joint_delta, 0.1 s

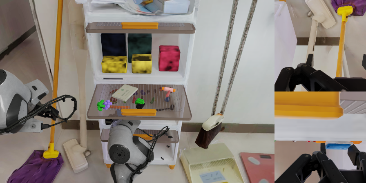R joints -48 -74 94 -124 32 173 47, 480 131 273, 95 8 -29, -8 100 0, 46. L joints 3 -63 7 -160 2 127 6, 355 435 345, 51 -1 -86, 1 100 0, 89. Camera -322 33 947, 83 2 -56, 3 -100 0

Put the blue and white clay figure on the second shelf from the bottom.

R498508504497510514483514
